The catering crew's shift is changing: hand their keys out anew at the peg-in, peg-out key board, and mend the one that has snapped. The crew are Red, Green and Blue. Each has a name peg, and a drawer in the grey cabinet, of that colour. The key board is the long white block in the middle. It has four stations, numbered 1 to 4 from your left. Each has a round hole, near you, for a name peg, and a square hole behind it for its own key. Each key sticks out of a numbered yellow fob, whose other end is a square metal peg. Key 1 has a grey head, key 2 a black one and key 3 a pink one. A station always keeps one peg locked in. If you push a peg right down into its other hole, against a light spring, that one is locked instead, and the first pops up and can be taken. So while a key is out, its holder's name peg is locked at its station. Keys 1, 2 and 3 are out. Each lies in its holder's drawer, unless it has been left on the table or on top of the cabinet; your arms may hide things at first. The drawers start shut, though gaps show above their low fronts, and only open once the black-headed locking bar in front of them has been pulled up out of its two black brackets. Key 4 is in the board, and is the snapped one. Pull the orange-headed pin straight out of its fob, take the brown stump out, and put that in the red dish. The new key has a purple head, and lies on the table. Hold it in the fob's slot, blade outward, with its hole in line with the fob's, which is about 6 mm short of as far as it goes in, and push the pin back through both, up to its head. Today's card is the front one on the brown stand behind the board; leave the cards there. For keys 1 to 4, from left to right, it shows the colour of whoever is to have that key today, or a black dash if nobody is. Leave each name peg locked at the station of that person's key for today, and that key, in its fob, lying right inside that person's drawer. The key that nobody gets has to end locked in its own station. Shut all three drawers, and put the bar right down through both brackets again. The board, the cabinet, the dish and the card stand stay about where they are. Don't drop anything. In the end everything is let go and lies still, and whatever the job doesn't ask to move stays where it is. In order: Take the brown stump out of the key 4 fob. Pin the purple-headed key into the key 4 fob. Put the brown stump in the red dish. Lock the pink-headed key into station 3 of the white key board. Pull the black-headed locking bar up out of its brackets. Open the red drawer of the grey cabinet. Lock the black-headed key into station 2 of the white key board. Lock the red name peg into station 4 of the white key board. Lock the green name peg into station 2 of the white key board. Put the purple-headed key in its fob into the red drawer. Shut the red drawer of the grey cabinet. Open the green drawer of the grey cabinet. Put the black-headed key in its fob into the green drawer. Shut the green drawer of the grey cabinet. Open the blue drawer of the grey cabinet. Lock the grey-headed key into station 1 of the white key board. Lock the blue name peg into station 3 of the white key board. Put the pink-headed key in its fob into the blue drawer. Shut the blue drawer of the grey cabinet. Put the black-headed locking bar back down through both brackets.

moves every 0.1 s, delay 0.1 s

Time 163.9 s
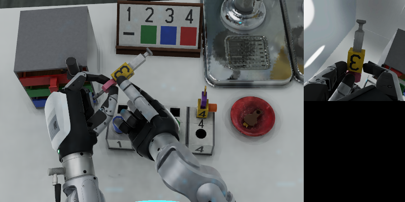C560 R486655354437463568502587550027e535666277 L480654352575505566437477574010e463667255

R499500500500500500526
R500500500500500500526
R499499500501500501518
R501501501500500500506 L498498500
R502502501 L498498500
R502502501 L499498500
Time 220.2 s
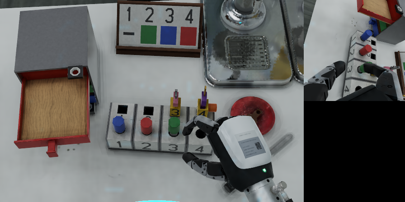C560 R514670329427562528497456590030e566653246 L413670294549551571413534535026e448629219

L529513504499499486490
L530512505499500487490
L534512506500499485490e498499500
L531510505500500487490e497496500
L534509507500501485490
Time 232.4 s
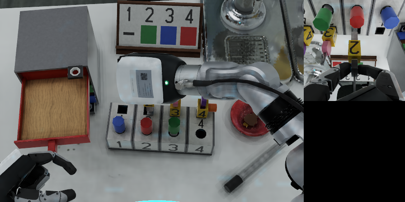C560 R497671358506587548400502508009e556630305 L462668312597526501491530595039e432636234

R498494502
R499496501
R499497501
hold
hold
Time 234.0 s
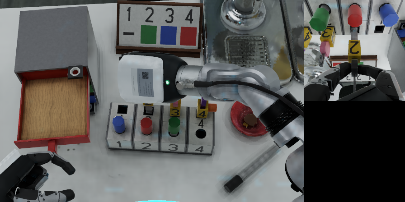C560 R496672359504587548400499510009e556631304 L461668312596527501491530595039e432636234

R498509500
R499509500
R500505500
R501504500
R501504499
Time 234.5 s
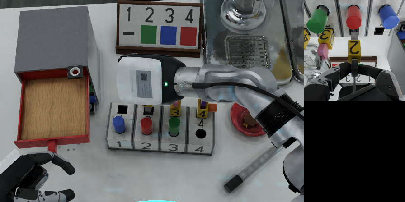C560 R496673359505587548400500510009e555632304 L461668312596527501491530595039e432636234

R501503499
R501503499
R500503499
R500502499
hold
R501506499
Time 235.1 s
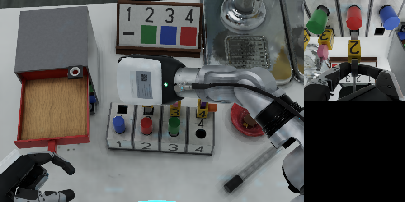C560 R496674359505587548400500510009e555632304 L461668312596527501491530595039e432636234

R502510498
R502514499
R502515499
R502513499
R502512499
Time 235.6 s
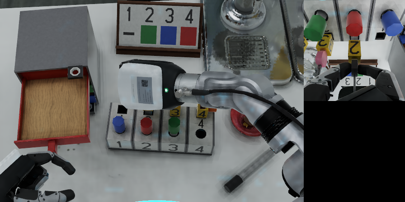C560 R496678359504587549400500509009e556634304 L461668312596527501491530595039e432636234

R502512499
R502512500
R502512500
R502513499
R503512499
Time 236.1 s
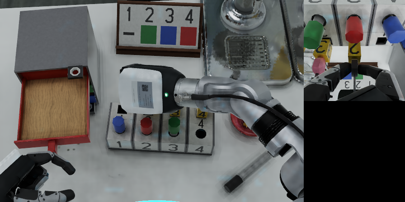C560 R496681359504587549400500509009e555636303 L461668312596527501491530595040e432636234

R503509499
R502506499
R502505499
R502505499
R502505499
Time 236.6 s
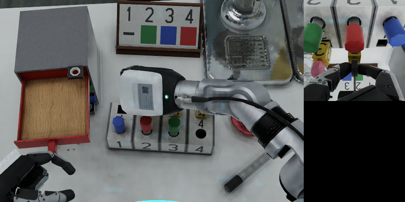C560 R496683359504587549400499509009e555636303 L461668312596527501491530595040e432636234

R502505499
R502505499
R502505499
R502505499
R502505499
R502505499
R502505499
R502505499
R502503500
R501501501
R501502500499501499522
R501502500499501499522
R501502500500501500512
R499499500500500501505
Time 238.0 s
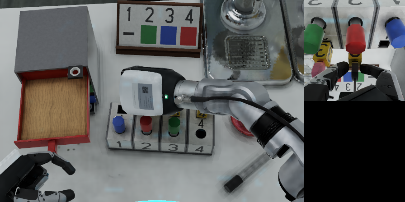C560 R496684359505587548400501510019e555636303 L461668312596527501491530595040e432636234

hold
R499498499
R499498499
R499498499
R499498500
hold
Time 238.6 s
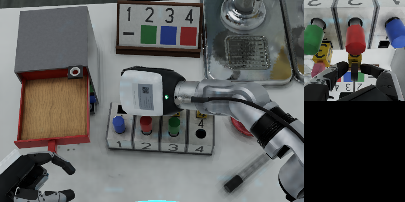C560 R496684359505587548401500510020e555636303 L461668312596527501491530595040e432636234

hold
R499489498
R499480495
R499474493
R497472491
R497473491
R496473491
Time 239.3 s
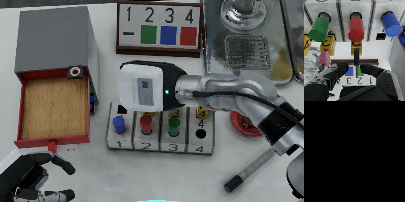C560 R497675357505587549401500510020e557634303 L461668312596527501491530595040e432636234

R494480483500507500507
R492486475500514500507
R489497468500519501509
R488503470501520501508
R492503481501514501505
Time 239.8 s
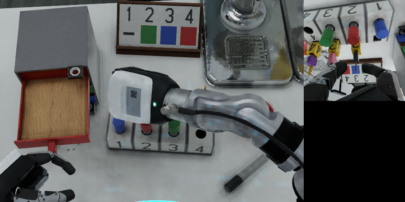C560 R494671347515588546403502526026e559637300 L461668312596527501491530595040e432636234

R496507489503511501507
R499514492502511499507
R498517489502510500506
R497512491503508500500
R498510493503507499500
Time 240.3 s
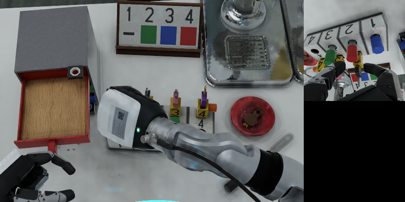C560 R491676341521588543409501541030e556647296 L461668312596527501491530595040e432636234

R499508496502506499500
R500506499502503500507
R502506503502501500507
R502506505502500500505
R503507506
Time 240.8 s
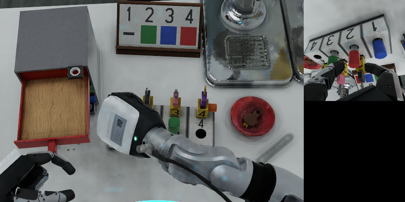C560 R491678340524587543411501546034e555650294 L461668312596527501491530595040e432636234

R503507505
R502505503
R501504501
R501503500
R501503500
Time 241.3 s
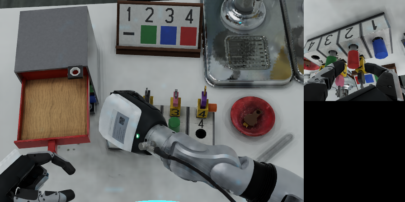C560 R491680341523587543412500547034e555650294 L461668312596527501491530595040e432636234

R501503500
R500503500
R501502500
hold
hold
hold
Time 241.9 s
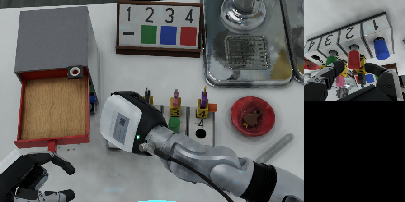C560 R492680342524587544412501547034e556650294 L461668312596527501491530595040e432636234

hold
R502504504
R504508508
R505509510
R506509509
R504507507
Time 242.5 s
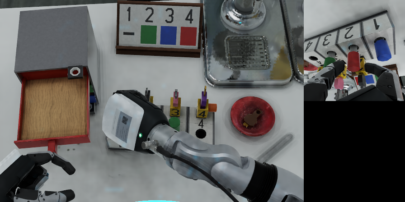C560 R493683344524587544411501546034e556650293 L461668312596527501491530595040e432636234

R502504505
R502504505
R503504506
R504505507
R503504506
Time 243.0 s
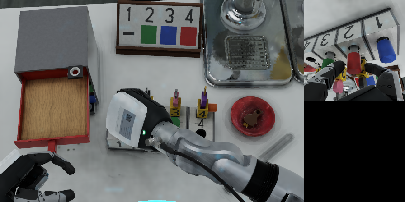C560 R494685346524587544411501546034e557650293 L461668312596527501491530595040e432636234

R502502504
hold
R500500501500500500463
R500500501500500500463
R500499501500500500481
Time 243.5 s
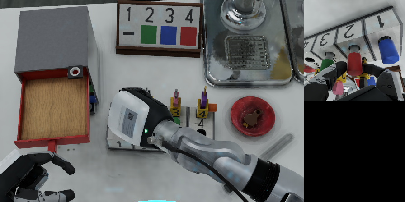C560 R495686347524587544411501546025e557650293 L461668312596527501491530595040e432636234

R500499501500500500481
R500499500500500500481
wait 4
R499497501500500500509
R499495501
R499490501
R499484501
R499477501
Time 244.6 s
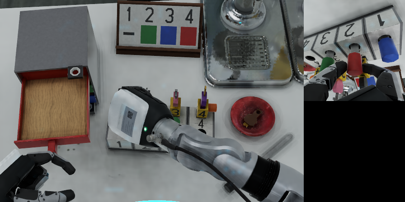C560 R495684347524587543411502546025e557649294 L461668312596527501491530595040e432636234

R499473501
R499470500
R500468499
R503478494495495503490
R506488489489489504490
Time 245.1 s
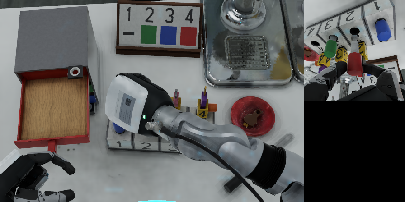C560 R495673347524587544411502546025e557644297 L461668312596527501491530595040e432636234

R508495488487487505490
R506495489487488505490
R504496491489490505490
R501496495493494504490
R501497495494495504490
